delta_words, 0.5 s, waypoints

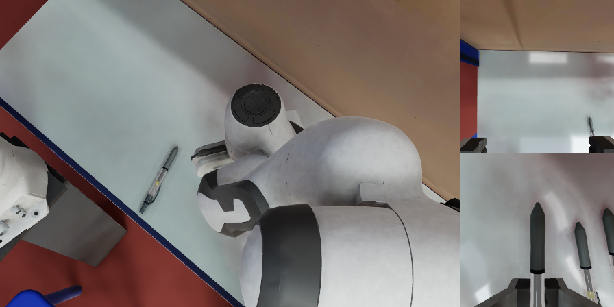R 36 1016 275, 1 100 -1, 97 0 25, 11. L -204 751 505, 1 100 1, 78 0 -62, 78. Camera 1063, 0 96 27, 100 0 0

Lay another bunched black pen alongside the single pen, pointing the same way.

R right 19 down 5 near 1 tipaway 1 ccw 9 tipleft 1 close 6
